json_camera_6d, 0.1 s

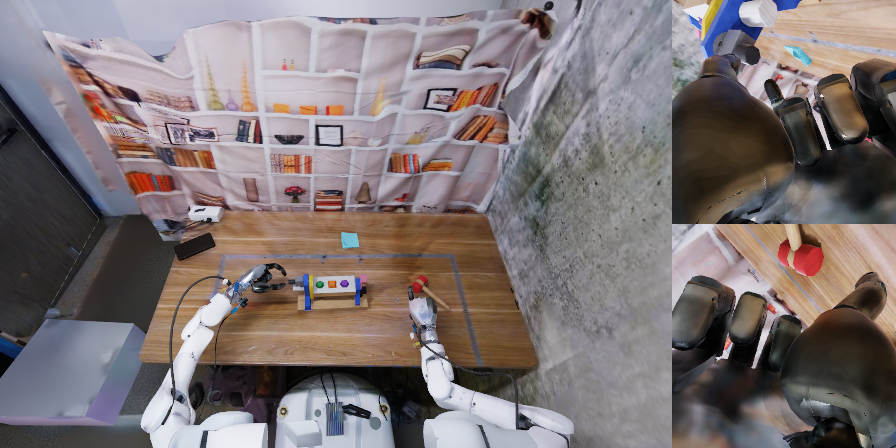R 300 299 1285, -12 1 99, -3 100 -1, 91, tips 31 -115 241, 30 -226 240, 36 -146 143, 59 -145 137, 72 -151 119. L -198 210 1270, 87 30 39, -4 -75 66, 31, tips -44 153 224, -44 196 223, -21 159 126, 2 160 127, 18 171 111. Camera 1289, 2 -62 -78
{"right": {"position": [0.300, 0.299, 1.285], "rotation": [0.993, 0.033, 0.116, -0.032, 0.999, -0.014], "gripper": 0.091, "thumb": [0.031, -0.115, 0.241], "index": [0.030, -0.226, 0.240], "middle": [0.036, -0.146, 0.143], "ring": [0.059, -0.145, 0.137], "little": [0.072, -0.151, 0.119]}, "left": {"position": [-0.198, 0.210, 1.270], "rotation": [-0.493, 0.592, 0.638, -0.037, -0.746, 0.664], "gripper": 0.031, "thumb": [-0.044, 0.153, 0.224], "index": [-0.044, 0.196, 0.223], "middle": [-0.021, 0.159, 0.126], "ring": [0.002, 0.160, 0.127], "little": [0.018, 0.171, 0.111]}}

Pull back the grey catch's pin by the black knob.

{"right": {"position": [0.283, 0.309, 1.284], "rotation": [0.991, -0.112, 0.071, 0.110, 0.993, 0.035], "gripper": 0.094, "thumb": [0.031, -0.115, 0.241], "index": [0.030, -0.226, 0.240], "middle": [0.036, -0.146, 0.143], "ring": [0.059, -0.145, 0.137], "little": [0.072, -0.151, 0.119]}, "left": {"position": [-0.198, 0.210, 1.270], "rotation": [-0.493, 0.591, 0.638, -0.034, -0.746, 0.665], "gripper": 0.032, "thumb": [-0.044, 0.153, 0.224], "index": [-0.044, 0.196, 0.223], "middle": [-0.021, 0.159, 0.126], "ring": [0.002, 0.160, 0.127], "little": [0.018, 0.171, 0.111]}}
